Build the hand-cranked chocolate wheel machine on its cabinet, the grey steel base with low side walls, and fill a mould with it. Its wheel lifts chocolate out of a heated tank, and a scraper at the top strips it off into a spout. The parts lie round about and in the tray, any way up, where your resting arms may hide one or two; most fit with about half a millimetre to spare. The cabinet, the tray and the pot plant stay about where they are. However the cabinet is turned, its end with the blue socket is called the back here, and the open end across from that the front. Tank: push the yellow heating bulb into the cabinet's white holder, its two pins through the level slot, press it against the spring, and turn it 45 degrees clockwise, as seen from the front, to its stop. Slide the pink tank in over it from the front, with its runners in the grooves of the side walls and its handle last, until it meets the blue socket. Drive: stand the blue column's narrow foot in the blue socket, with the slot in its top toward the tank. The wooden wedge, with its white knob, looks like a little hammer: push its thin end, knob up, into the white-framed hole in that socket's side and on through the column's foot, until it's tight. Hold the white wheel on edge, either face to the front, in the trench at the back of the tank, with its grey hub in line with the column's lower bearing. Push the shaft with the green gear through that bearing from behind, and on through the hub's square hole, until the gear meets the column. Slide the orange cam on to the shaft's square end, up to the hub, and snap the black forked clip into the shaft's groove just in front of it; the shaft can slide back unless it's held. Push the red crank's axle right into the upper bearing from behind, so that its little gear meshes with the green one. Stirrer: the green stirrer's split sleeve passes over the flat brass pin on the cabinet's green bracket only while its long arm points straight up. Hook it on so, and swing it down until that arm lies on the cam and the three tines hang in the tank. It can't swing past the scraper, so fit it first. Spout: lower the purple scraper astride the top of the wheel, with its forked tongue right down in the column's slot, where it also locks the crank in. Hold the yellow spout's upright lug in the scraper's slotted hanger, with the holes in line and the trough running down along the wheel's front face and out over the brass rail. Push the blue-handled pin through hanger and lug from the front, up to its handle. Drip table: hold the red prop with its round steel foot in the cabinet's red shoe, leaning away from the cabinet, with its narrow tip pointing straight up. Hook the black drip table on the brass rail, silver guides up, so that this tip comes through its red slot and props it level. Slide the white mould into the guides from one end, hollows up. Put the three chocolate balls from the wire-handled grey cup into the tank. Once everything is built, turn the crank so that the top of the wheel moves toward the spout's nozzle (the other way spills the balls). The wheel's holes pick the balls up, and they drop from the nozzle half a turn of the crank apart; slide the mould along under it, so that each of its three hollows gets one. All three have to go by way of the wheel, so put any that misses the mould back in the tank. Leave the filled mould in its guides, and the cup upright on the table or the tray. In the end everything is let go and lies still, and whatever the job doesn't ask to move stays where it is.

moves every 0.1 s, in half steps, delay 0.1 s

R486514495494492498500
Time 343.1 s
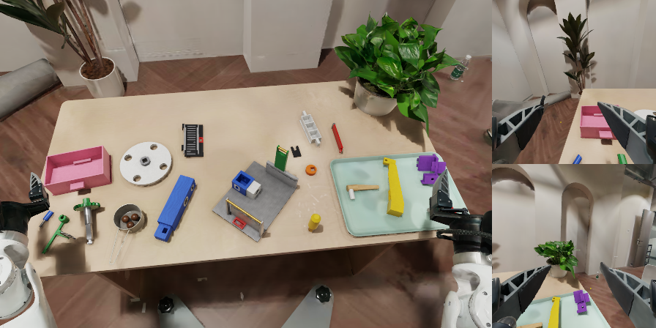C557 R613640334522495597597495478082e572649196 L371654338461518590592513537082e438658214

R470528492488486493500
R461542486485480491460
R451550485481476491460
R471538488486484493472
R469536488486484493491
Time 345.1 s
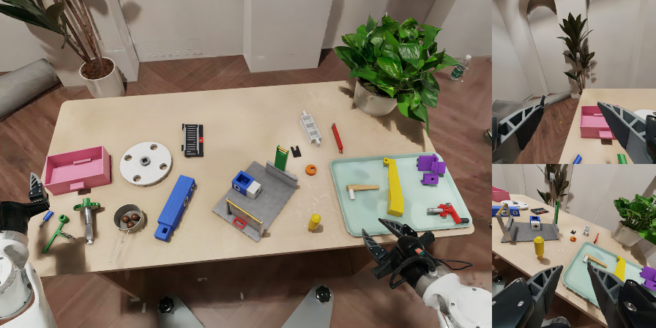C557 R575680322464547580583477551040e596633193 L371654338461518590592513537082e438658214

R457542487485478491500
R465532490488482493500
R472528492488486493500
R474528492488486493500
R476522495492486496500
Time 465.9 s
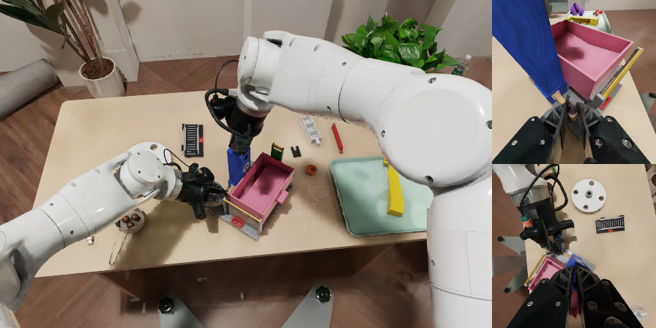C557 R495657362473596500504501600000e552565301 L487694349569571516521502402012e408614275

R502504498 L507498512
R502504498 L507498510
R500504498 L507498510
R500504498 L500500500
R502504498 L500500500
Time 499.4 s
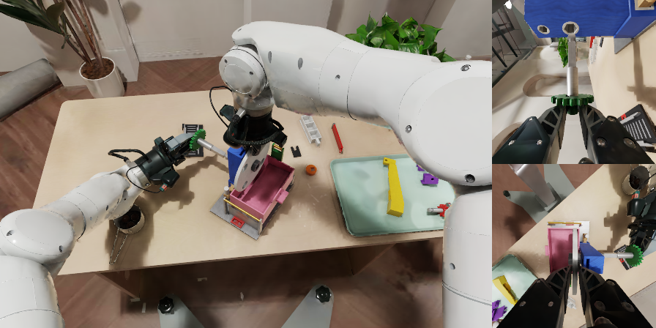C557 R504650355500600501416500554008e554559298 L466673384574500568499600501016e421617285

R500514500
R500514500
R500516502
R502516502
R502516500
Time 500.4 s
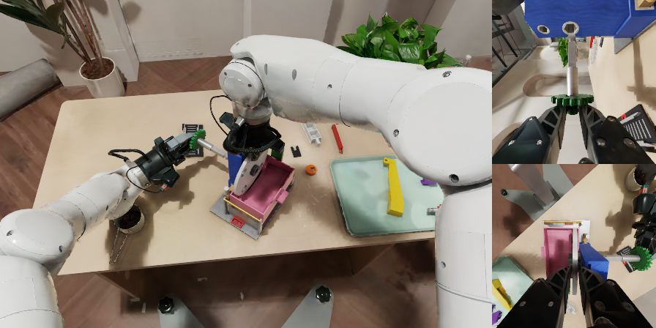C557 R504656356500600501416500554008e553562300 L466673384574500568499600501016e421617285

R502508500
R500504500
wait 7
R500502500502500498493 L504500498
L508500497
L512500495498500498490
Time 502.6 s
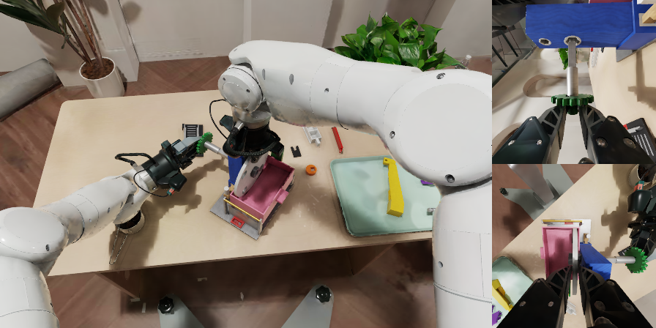C557 R504658355501600502416500555008e553562300 L471672381574500568501600500016e419614285

L512502493
L512502493
L513500491
L510500493
L512502493
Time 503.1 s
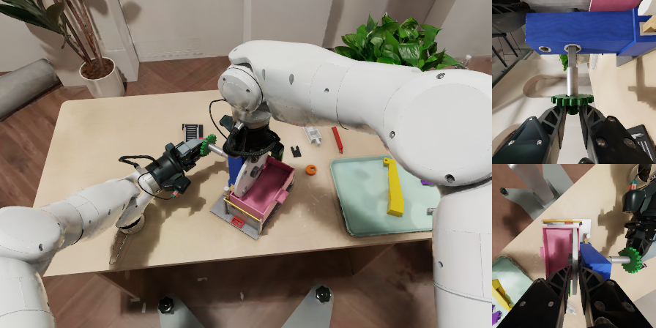C557 R504658355501600502416500555008e553562300 L474672379574500568501600500016e418613284

L512502493
L510500493
L510500493
L513502491
L513502491
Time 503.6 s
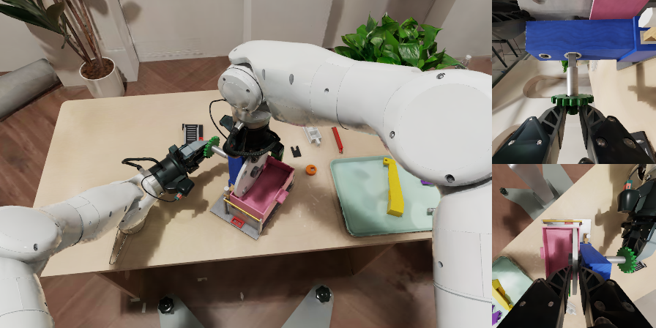C557 R504658356501600502416500555008e553562300 L476672377574500568501600500016e418612284

L510502493
L508502495
L508502495
L506500494
L506502494
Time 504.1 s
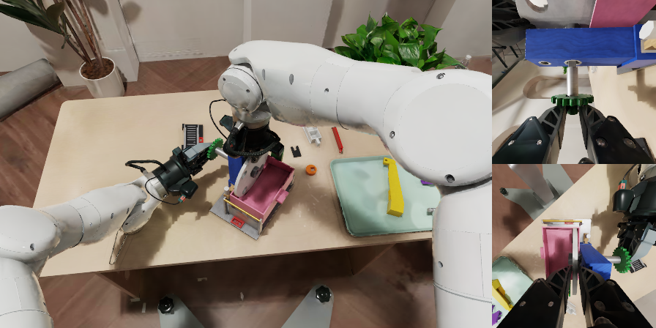C557 R504658355501600502416500555008e553562300 L478672376574500568501600500016e417612284

L508502495
L510502495
L512502493
L515502491
L517502491
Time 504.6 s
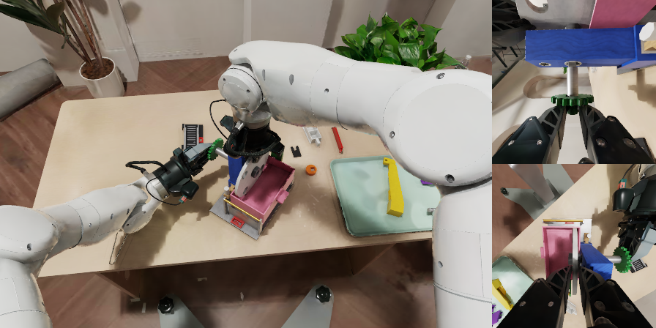C557 R505658355502600502416501555008e553562300 L479672376573500568500600500016e417612284

L521502487
R496498502 L523502485
R500500500500500500493 L500500500500500500490
R500500500 L500500500
hold
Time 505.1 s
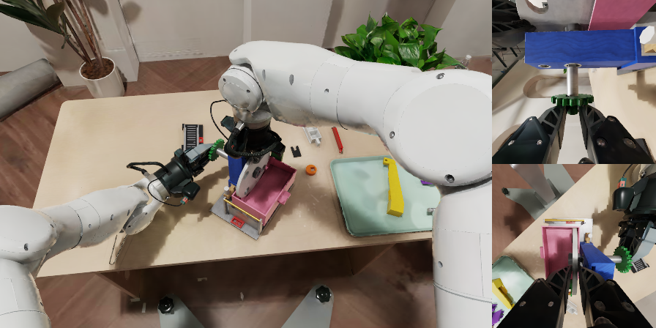C557 R505658355502600502416501555008e553562300 L479672375572500569500600500016e416611284

L504500498
L504500498
L504500498
L506502498
L508502499498504500490
L508502497
L508502495
L510502495
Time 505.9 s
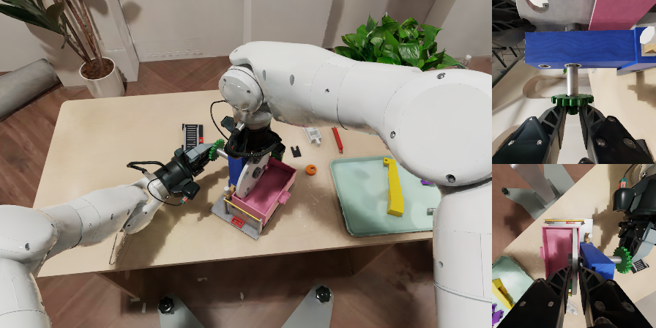C557 R505658355502600502416501555008e553562300 L479672376573500568500600500016e417611284

L510502493
L510502493
L512502493
L517502489
R496498502 L521502485
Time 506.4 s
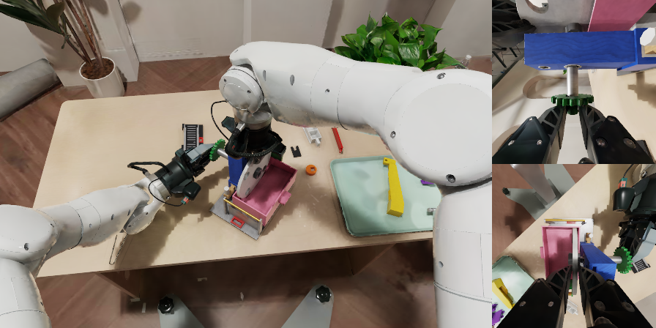C557 R506658355503600501416502555008e553562300 L480672375573500569499600500016e416611284

R494498502 L521502485
R494498502 L525502484
R494498504 L500500500500500500490
R492498503 L500500500
R492498503
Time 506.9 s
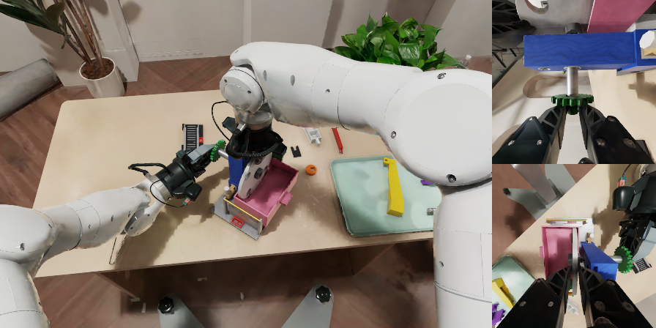C557 R506658355503600501416502555008e553562300 L480672375572500570499600501016e416611284

R494498502 L504500496
R494498502 L504500496
R494498502 L508502497
R496498502 L510502495
R496498502 L512502495
R494498502 L514502493498504498490
R494498502 L514504493
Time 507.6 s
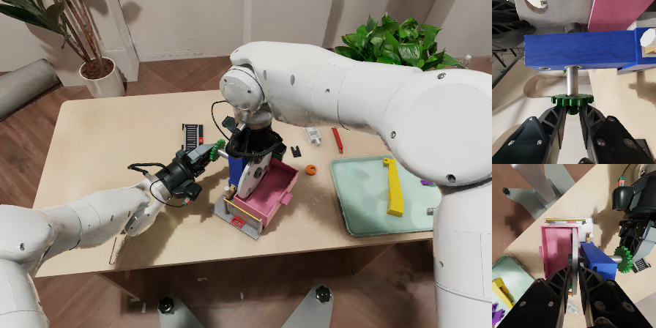C557 R506658355503600501416502555008e553562300 L480672375571500570499600501016e416611284

R494498502 L516504493
R494498502 L516502493
R494498502 L514502493
R494498502 L514502493
R494498502 L514502493
R494498502 L514502493
R494498502 L514502493
R494498502 L514502493
R494498502 L514502493
R494498502 L517502491
R494498502 L519502491
R494498502 L519502491
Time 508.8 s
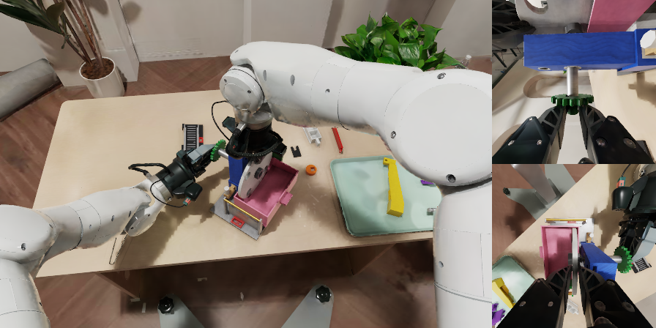C557 R506658355503600501416502555008e553562300 L480672375572500570499600501016e416611284

R494498502 L517504491
R494498502 L517502491498506498490
R494498502 L517502491
R494498502 L517502491
R494498502 L517502491
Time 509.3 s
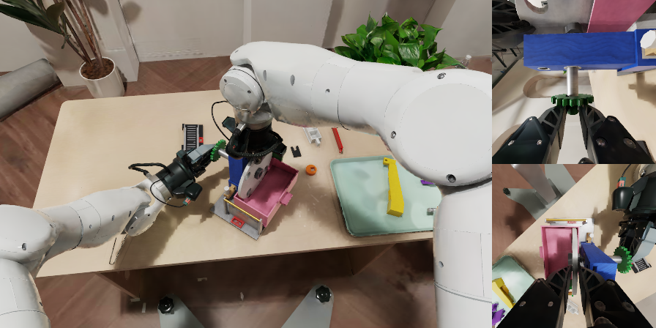C557 R506658355503600501416502555008e553562300 L480672375572500570499600501016e416611284

R494498502 L517502491
R494498502 L517502491
R494498502 L517502491
R494498502 L519504491
R494498502 L519504491
R494498502 L519502491
R494498502 L519502491
R494498502 L517504491
R494498502 L519504491
R494498502 L519502491
R494498502 L517502491
R494498502 L517504491
R494498502 L514502493
R494498502 L512502495
R494498502 L508502497
R494498502 L506502498
